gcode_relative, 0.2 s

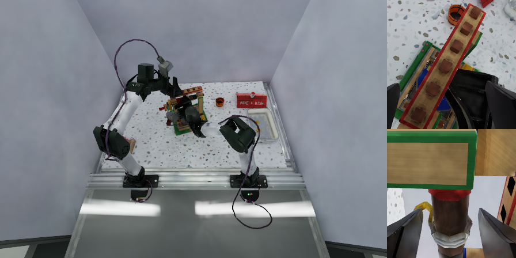R 429 53 198, 87 49 -6, 6 1 100, 55. L 419 86 307, 57 -70 -43, -70 -69 19, 85. Camera -208 -47 932, 51 5 -86, 1 -100 -5

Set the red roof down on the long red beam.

T1 G91 G1 X-8.4 Y-2.7 Z1.4 A0.2 B0.0 C0.0 S55.9
T2 G91 G1 X0.0 Y0.0 Z0.0 A0.0 B0.0 C0.0 S85.8
